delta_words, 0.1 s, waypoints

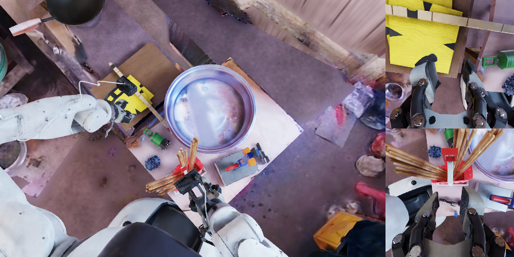R 11 929 39, -38 77 51, 80 0 60, 35. L -237 1100 318, 31 91 28, 77 -7 -63, 39. Camera 1176, 0 97 23, 100 0 0

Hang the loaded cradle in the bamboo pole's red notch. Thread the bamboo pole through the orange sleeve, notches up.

R right 0 tipaway 0 close 1 L left 2 up 3 away 22 ccw 9 close 1
